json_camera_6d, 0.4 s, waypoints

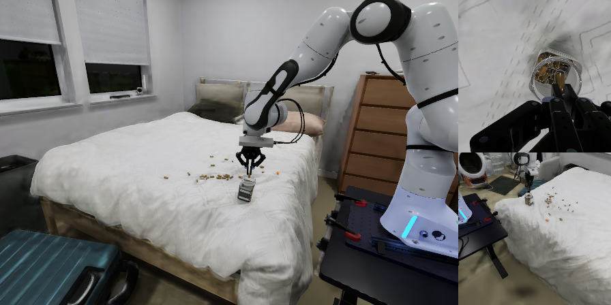R 89 85 1001, -5 94 33, -100 -7 4, 9. Camera 564, 4 -94 -35
{"arm": {"position": [0.089, 0.085, 1.001], "rotation": [-0.063, 0.328, -0.942, -0.997, -0.070, 0.043], "gripper": 0.009}}

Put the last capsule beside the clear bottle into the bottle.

{"arm": {"position": [0.091, 0.086, 1.002], "rotation": [-0.073, 0.340, -0.937, -0.997, -0.059, 0.057], "gripper": 0.000}}
